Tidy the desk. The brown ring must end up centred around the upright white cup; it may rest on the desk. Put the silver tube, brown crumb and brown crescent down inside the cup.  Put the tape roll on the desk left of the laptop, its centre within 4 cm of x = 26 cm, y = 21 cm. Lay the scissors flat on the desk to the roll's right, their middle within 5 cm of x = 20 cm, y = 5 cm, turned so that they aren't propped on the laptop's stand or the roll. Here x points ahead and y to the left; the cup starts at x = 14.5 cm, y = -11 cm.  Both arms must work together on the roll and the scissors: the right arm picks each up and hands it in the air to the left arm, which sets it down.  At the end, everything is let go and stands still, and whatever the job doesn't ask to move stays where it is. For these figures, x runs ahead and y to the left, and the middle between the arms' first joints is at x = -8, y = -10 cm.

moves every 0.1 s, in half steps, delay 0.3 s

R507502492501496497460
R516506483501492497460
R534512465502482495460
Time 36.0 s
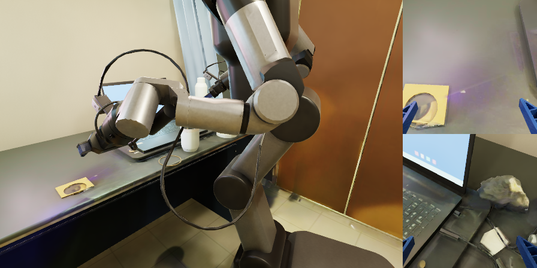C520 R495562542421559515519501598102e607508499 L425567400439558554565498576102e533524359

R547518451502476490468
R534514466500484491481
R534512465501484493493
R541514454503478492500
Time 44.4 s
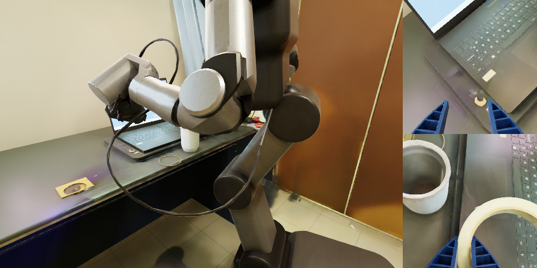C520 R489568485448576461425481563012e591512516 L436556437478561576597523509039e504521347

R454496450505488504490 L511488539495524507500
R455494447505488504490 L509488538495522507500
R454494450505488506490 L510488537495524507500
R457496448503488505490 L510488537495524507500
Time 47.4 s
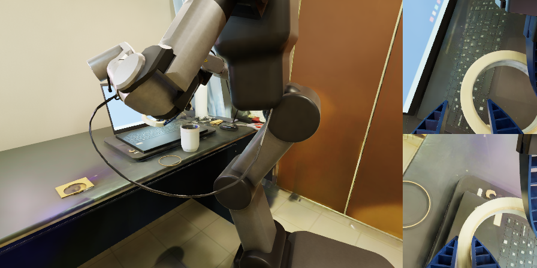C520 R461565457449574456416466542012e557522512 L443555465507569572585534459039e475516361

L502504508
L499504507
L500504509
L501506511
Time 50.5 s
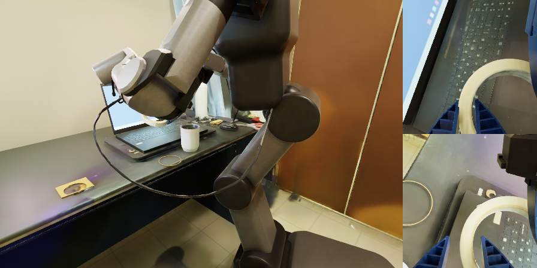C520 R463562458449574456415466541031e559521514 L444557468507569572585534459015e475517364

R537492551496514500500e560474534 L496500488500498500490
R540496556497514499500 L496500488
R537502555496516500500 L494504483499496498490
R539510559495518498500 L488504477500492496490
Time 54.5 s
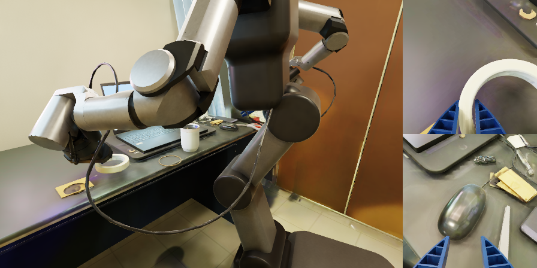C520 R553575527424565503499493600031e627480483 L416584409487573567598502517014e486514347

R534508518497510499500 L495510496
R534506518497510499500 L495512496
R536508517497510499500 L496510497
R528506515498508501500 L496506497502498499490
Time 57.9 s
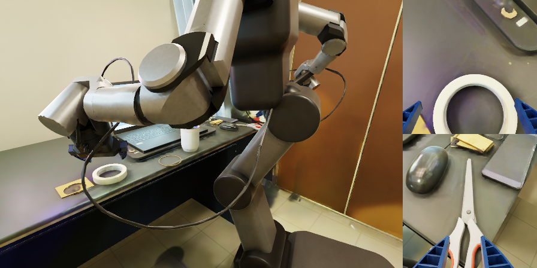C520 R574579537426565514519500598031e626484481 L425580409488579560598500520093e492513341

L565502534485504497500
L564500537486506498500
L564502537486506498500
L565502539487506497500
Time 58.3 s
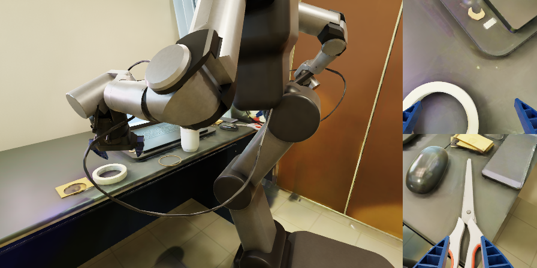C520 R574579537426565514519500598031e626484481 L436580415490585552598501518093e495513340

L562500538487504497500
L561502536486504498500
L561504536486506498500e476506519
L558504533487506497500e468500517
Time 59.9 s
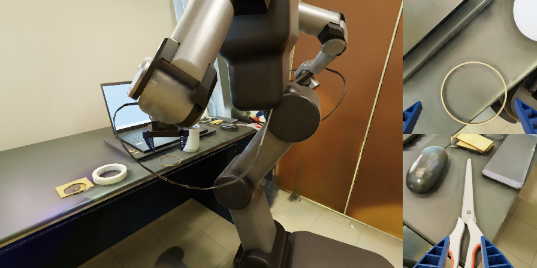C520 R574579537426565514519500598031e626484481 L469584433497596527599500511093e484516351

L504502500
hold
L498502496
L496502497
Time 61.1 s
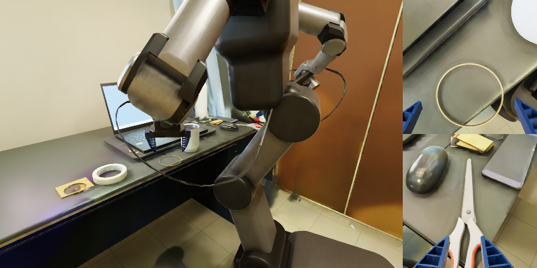C520 R574579537426565514519500598031e626484481 L470585434496597526599501514093e480515352

L501512497500470500500
L503518496500476500500
L502522499500484500500e496500502
L502518499500490500500e487492500
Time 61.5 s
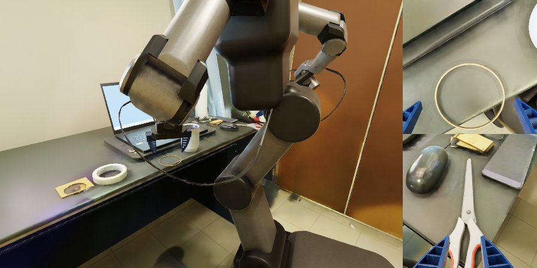C520 R574579537426565514519500598031e626484481 L470587433491597524594500533093e481515352

L499514498
L499512498
L500512500
L500512500e487492500
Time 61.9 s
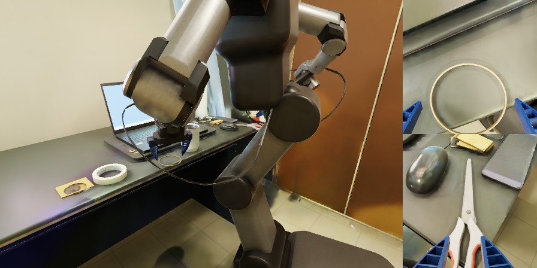C520 R574579537426565514519500598031e626484481 L470591433488597523590500543093e482516353

L503508501e482490500
L499504498
L500504500
L499504498
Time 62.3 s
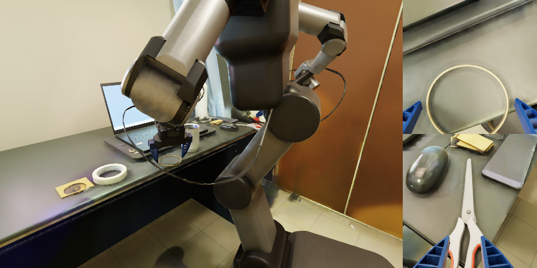C520 R574579537426565514519500598031e626484481 L470592433488597523590500544093e481516353

L499504498
L499504498e483490502
Le480488501
hold
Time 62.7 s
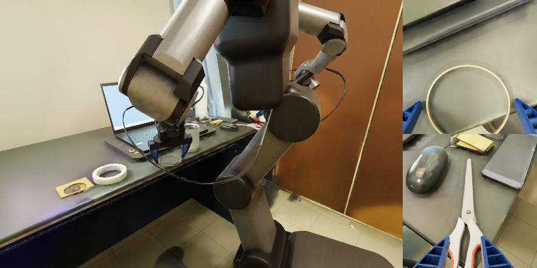C520 R574579537426565514519500598031e626484481 L470593433488597523590500544093e479515353

hold
hold
hold
L500502500500498500494
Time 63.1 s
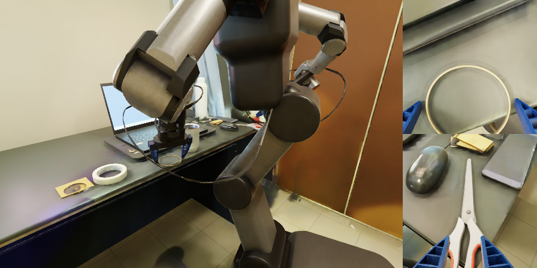C520 R574579537426565514519500598031e626484481 L470593433488597523590500543093e478514353

L500502500500498500494
L502502499499500498488
L502502499499500498488
L502502499500500500488
L504502498500500500488
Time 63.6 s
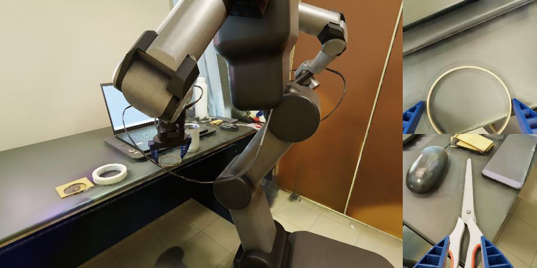C520 R574579537426565514519500598031e626484481 L470593433488597523590500544085e478514353

L504502498500500500494
L504502498499500498494
L504502498499500498494
L504502498500500500504
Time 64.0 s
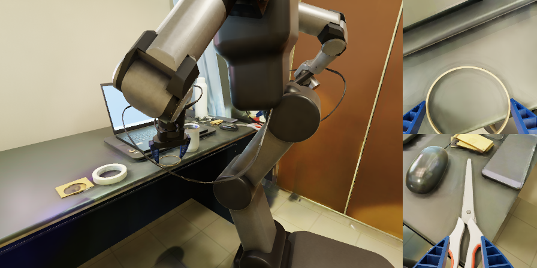C520 R574579537426565514519500598031e626484481 L469593433488596523590501544083e477514354

hold
hold
hold
hold
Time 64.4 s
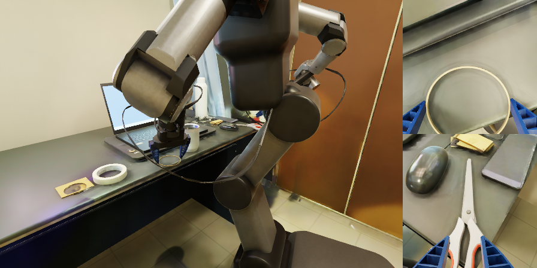C520 R574579537426565514519500598031e626484481 L469593433488596523590501544083e477514353

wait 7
L504488500499502498490
L504476500
L503448510498508501490
L506426515497512499490
L508406528497518499490e438466537
L509398531493524499490e403436557
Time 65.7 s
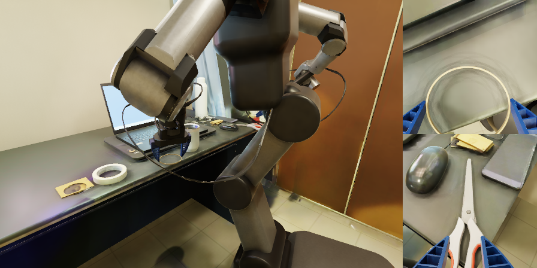C520 R574579537426565514519500598031e626484481 L471589433490597522591500542083e474511355

L515408542494528501490
L519420549495528503490
L528450555494522501490e436430603
L530474563495520503490e463456602
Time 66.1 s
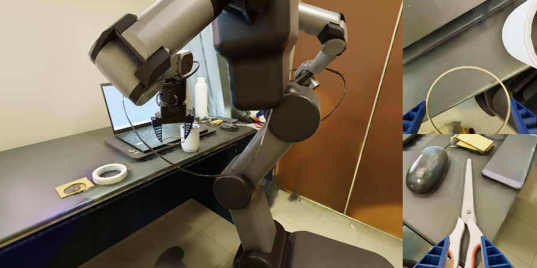C520 R574579537426565514519500598031e626484481 L474570439495598519596499528083e461503365

L529488552496516502490
L526496543498510501490
L524502533e494480553
L521502527499504498490e493474547
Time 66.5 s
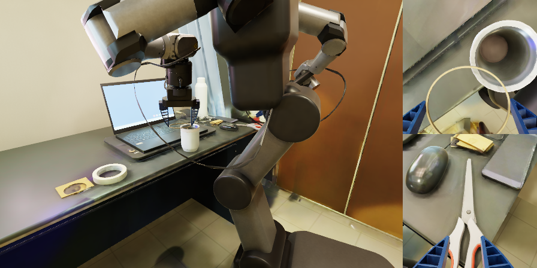C520 R574579537426565514519500598031e626484481 L480563449497599515599500516083e451493381

L515500524498506501490
L513500520
L512502514e494474528
L508502512e490464525
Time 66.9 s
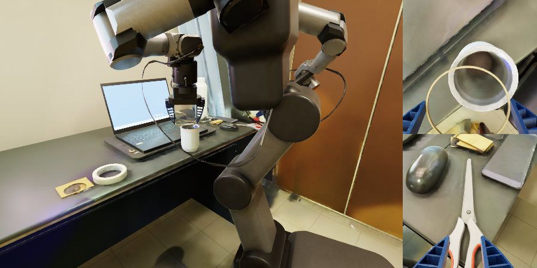C520 R574579537426565514519500598031e626484481 L484564455498599514599500513083e450489392

L503500510
L507500510500504500490
L509500509e495472521
L509500509e494466523
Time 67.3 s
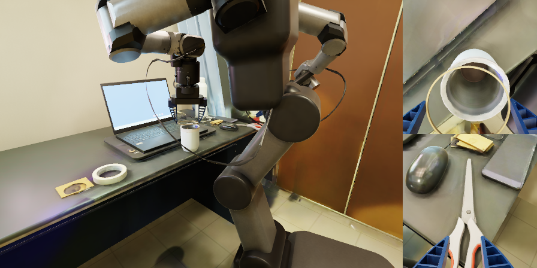C520 R574579537426565514519500598031e626484481 L486564458498599514599501512083e449485398

L503500510
L505500506
L505500502
hold
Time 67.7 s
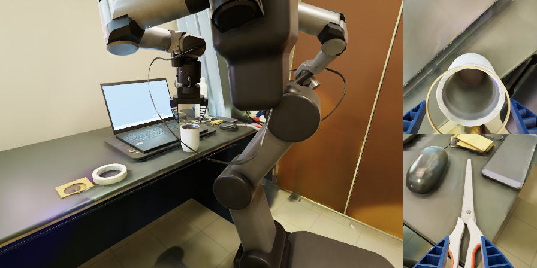C520 R574579537426565514519500598031e626484481 L487564460498599514599500511083e449482401

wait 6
R486508503
R471514506
R450522508500500500500 L498504501
R438528512 L499510503e497486508
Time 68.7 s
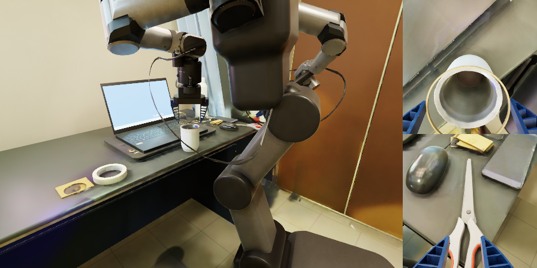C520 R573580537426565515519500598031e626484481 L488564460498599514599500511083e449481402

R439524509 L501512502503500501490e497484508
R452526507 L498510501
R463528506 L499510498
R469524505 L497510499
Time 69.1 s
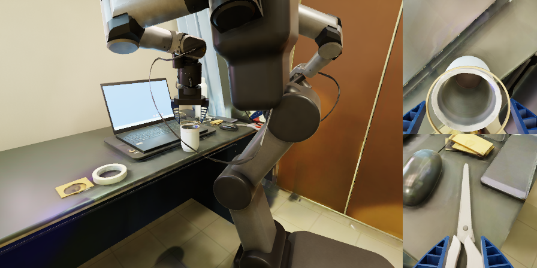C520 R563585540426566515520500598031e624488484 L488566461498599515599500511083e449481403

R477518503 L499510498
R487518500 L500506496
R494520501 L501502493
R497518499 L500502491
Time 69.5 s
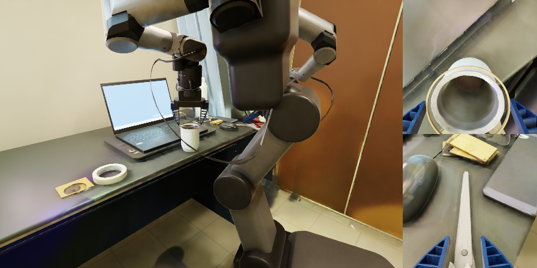C520 R557589541426566515519500598031e622492486 L488567461498599515599501510083e449480403

R496510497 L499502494
R497506495 L500502496
R498506496 L499504498
R498508496 L499508498
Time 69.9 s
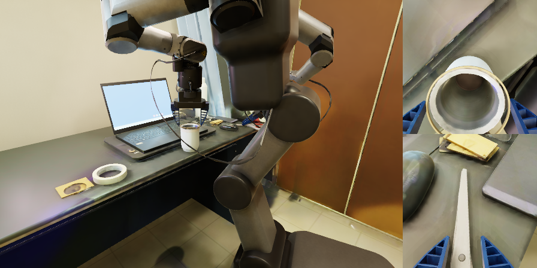C520 R556592541426566515520499598031e620495487 L488568459498599515599501510083e449481402

R498506496 L499510498
R497506495 L498510501
R498504496 L499510503
R498502496 L499508503
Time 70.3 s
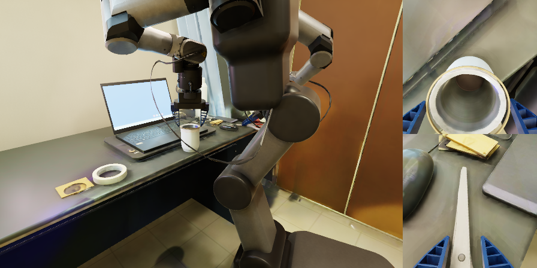C520 R556593541426566515520499598031e620496487 L488569459498599515599501510083e449481402

R498502496
R498502496
R498502496
hold
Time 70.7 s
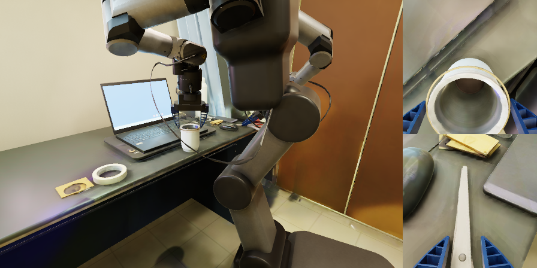C520 R556593541426566515520500598031e620496487 L488570460498599515599501511083e449482402

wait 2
R499500498500502500494 L500510500500500500504
R499500498500502500494 L500522500
R500500500500500500488 L500540500
R503500501500500500488 L500546500502500499500
R504500503500500500488 L501532497
R504500503499500498489 L501528497e510534488
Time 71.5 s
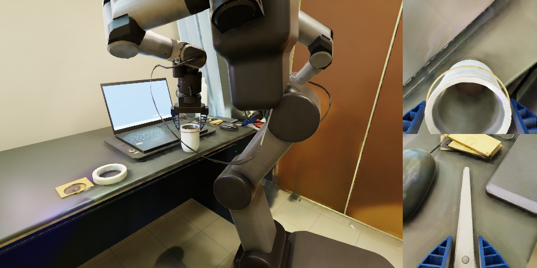C520 R556593541426565515520500598024e620496487 L487574460498599515599501510083e450484402

R502500504499502498494 L501528502e511536487
R502500504502500499494 L504526498500498500500
R504500503500500500494 L500518500
R504500503500500500504 L502516499
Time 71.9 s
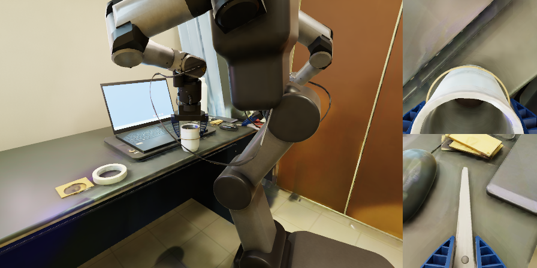C520 R556593540426565515520500598020e620496487 L487581460498599516600500510083e452489401

R504500503 L500510500
R504500503 L500508500503500501500e505516488
R504500503 L500508500e507518487
R504500503 L500510496
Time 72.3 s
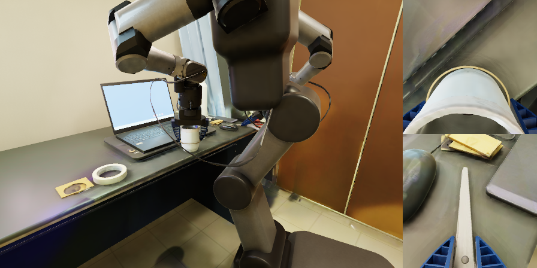C520 R556593541426565515519500598020e620496487 L488585460498599516599501510083e453493400

L497510499
L498510501
L500506500
hold
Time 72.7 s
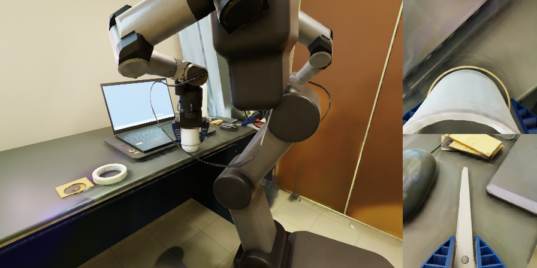C520 R556593541426565514519500598020e620496487 L488587460497598518599501510083e454496398

hold
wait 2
R500500500500502500490 L500500500500500500514
L500500500500500500512
R502488499 L500492500500500500507
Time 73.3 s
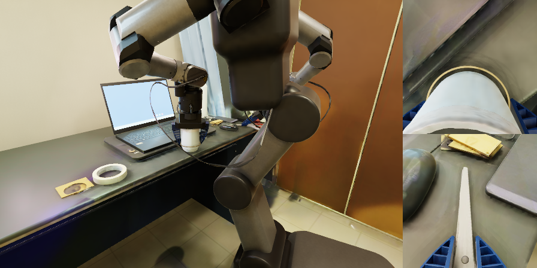C520 R556593541426565515519500598020e620496487 L488588460497598518599501510083e454496398

R504474498 L500484500
R497448495500496500490 L497468499
R494432492501494502490 L496454500
R471434479504486503490 L495438503e487478496
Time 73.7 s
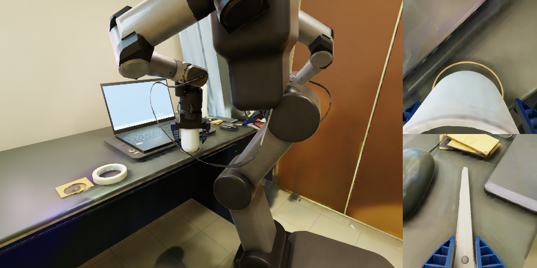C520 R557592541426566515521500598020e621494486 L488586460498598517599501510094e454495398

R451442467504480503490 L495426503e486470498
R435460461504478503490 L497430504
R433478458504478503490 L496440505
R431484454503476505490 L495446503
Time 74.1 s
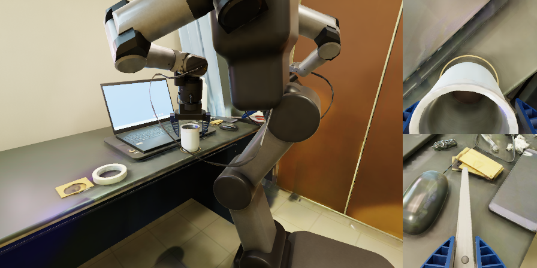C520 R552579537425565511512498599020e625487486 L488575460498599517599500510094e452491398

R454490472500486504490 L494466501
R453490475502486504490 L491474500503502501500e487462500
R441490465504480503490 L488470495505504502500e484454495
R428484456503476505490 L483464498506504503500
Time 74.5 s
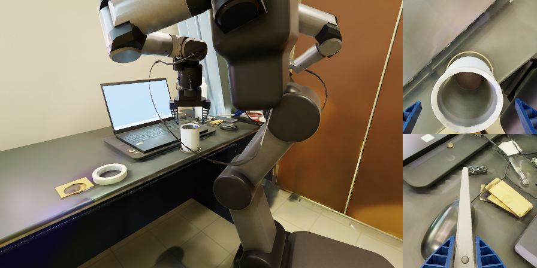C520 R542576531423564503500496600020e625484490 L488565460498598517599501510094e449485398

R453488470500484504490 L491478496
R454488472502486504490 L487484497505504502500
R441490465504480503490 L481486494508508503500
R427484454502476504490 L476484492510508502500e488470463
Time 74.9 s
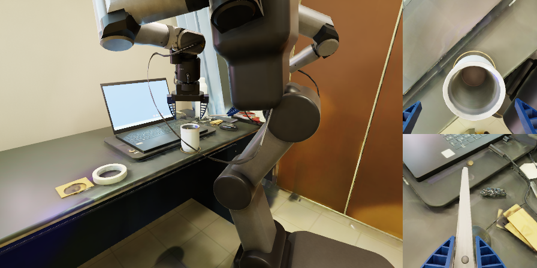C520 R532574525423563494487493599020e624485496 L486560459497598521600501508094e447478396

R453488470500484504490 L486490494505504502500e493476479
R455488469500484504490 L478496493506506503500
R445490463501482502490 L473500491511512503500
R430482455505476504490 L468502485513510503500
